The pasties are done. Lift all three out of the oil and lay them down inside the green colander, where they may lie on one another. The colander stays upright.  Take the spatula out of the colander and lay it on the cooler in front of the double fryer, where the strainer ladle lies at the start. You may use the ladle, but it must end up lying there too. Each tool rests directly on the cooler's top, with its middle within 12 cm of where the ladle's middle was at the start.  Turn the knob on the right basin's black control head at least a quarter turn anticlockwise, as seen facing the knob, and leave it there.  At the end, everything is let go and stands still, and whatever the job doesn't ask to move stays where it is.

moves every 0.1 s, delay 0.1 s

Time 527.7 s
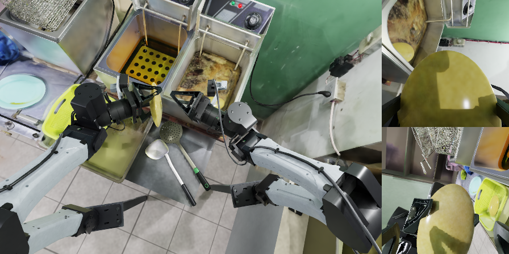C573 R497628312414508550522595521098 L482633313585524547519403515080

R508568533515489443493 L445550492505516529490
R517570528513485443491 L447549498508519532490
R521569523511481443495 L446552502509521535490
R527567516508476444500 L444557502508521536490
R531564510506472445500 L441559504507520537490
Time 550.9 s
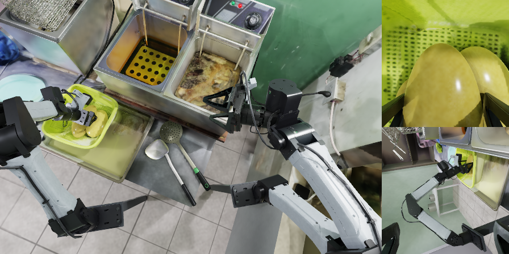C573 R520626301410534527530594483098 L391720328512594531593500464078

L501498502
L500498502
L500498502
L500498502
L500498502
L500498501
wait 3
L501490498499501500500
L503480494497501499500
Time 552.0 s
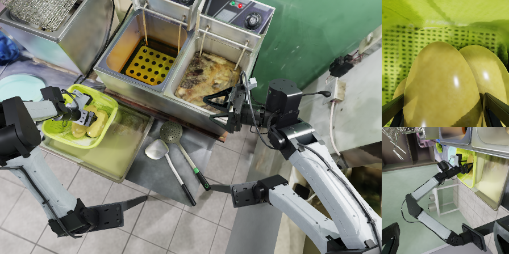C573 R520625301410534527530594483098 L392720328513594531593499464078

L503463493497501499500
L503453492497501499500
L502442489497501499500
L501437486496501499500
L498440481497501499500
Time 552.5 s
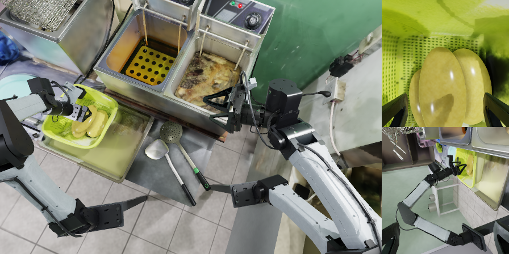C573 R520625301410534527530594483098 L392701327514594531593498464078

L493443479
L488456483499501501500
L487467488500500502500
L491483494
L494494497
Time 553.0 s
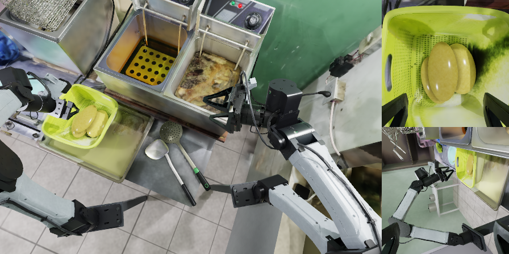C573 R520625301410534527530594483098 L390680322513594532594499465078

L495499500
L494499502
L493499503
L493499503
L494500503
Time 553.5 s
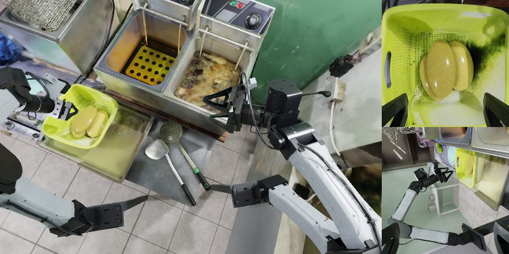C573 R520625301410534527530594483098 L390679321514594531593498464078

L496501501
L497502501
L498502501
L498503501
L499504499
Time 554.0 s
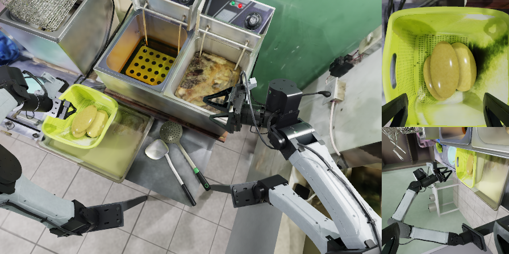C573 R520625301410534527530594483098 L389678322513594532593499464078

L499504499
L499504499
L499504499
L499504499
L500504499
L500503499
L500502500
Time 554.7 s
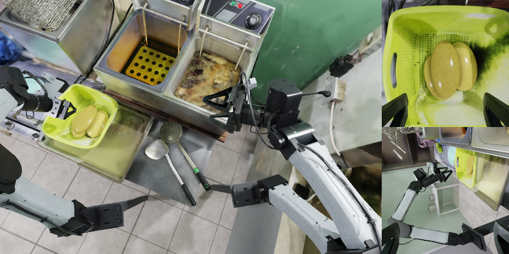C573 R520625301410534527530594483098 L389679322512594532593500464078

hold
hold
hold
hold
hold
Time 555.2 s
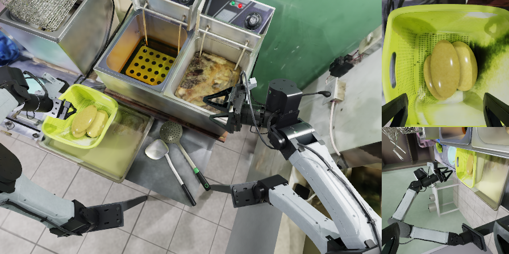C573 R520625301410534527530594483098 L389679322513594531593499464078

hold
hold
hold
hold
hold
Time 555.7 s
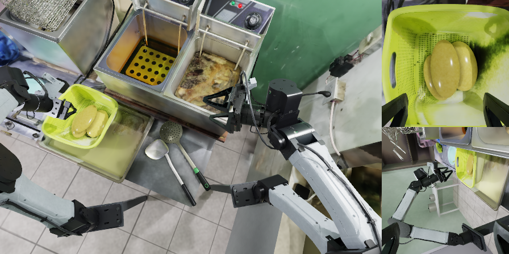C573 R520625301410534527530594483098 L389679322513594531593499464078

hold
hold
hold
hold
hold
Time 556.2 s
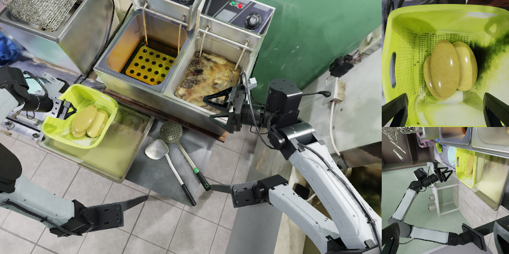C573 R520625301410534527530594483098 L389679322513594531593499464078

done
